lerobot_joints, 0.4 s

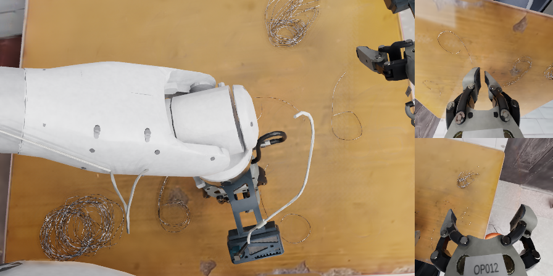R joints -94 -78 116 -118 -61 -30 72, 454 -346 173, 77 20 -60, 26 -97 1, 126. L joints 8 -104 31 -71 80 -56 -1, 285 -101 46, -10 -1 -100, -17 99 1, 7. Camera 76 -198 851, 35 16 -92, -3 -98 -19
{"right_j1.pos": -93.7, "right_j2.pos": -77.7, "right_j3.pos": 116.3, "right_j4.pos": -117.5, "right_j5.pos": -60.8, "right_j6.pos": -30.5, "right_j7.pos": 71.9, "right_grip.pos": 100, "left_j1.pos": 8.2, "left_j2.pos": -104.1, "left_j3.pos": 31.4, "left_j4.pos": -71.3, "left_j5.pos": 80.1, "left_j6.pos": -56.1, "left_j7.pos": -0.9, "left_grip.pos": 6}

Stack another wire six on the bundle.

{"right_j1.pos": -93.7, "right_j2.pos": -77.7, "right_j3.pos": 116.3, "right_j4.pos": -117.5, "right_j5.pos": -60.8, "right_j6.pos": -30.5, "right_j7.pos": 71.9, "right_grip.pos": 100, "left_j1.pos": 11.9, "left_j2.pos": -109.7, "left_j3.pos": 31.2, "left_j4.pos": -64.0, "left_j5.pos": 68.6, "left_j6.pos": -55.8, "left_j7.pos": -10.5, "left_grip.pos": 6}
